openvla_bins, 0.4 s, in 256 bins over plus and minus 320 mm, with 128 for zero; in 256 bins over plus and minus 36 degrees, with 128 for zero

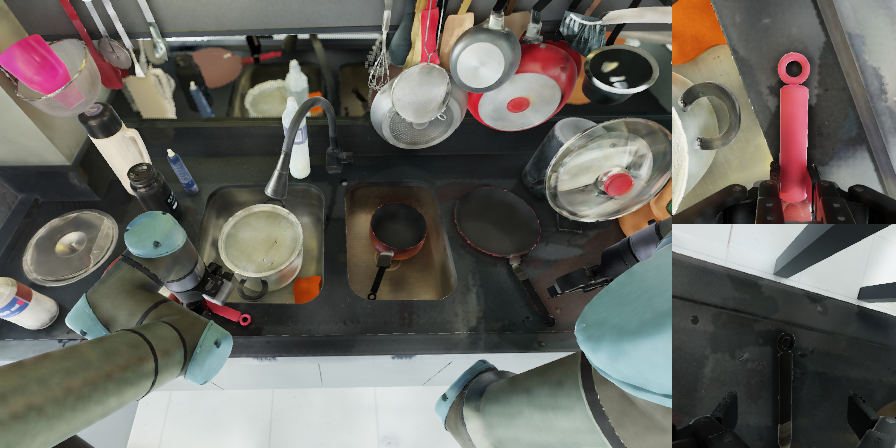R 468 135 713, -26 50 82, -94 6 -34, 88. L -281 180 782, -3 54 84, -38 78 -51, 23. Camera 922, 0 -55 -83

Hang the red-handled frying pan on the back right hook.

128 128 128 128 128 128 255 128 123 121 123 139 119 0
